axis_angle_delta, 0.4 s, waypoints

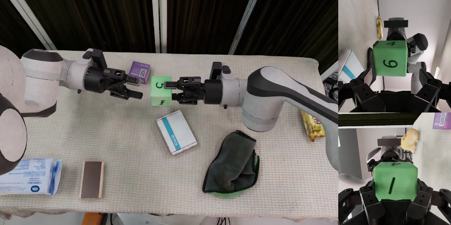R 539 23 160, -6 100 -4, -3 -4 -100, 64. L 531 110 170, -12 -99 -4, 0 -4 100, 82. Camera 204 0 843, 36 2 -93, 9 -100 1

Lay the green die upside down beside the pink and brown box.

right position: 0.2 0.1 0.8; rotation: 0.76 -0.42 0.49 2.1; gripper: 2.4
left position: 0.3 -0.3 0.2; rotation: -1.00 -0.05 0.01 2.1
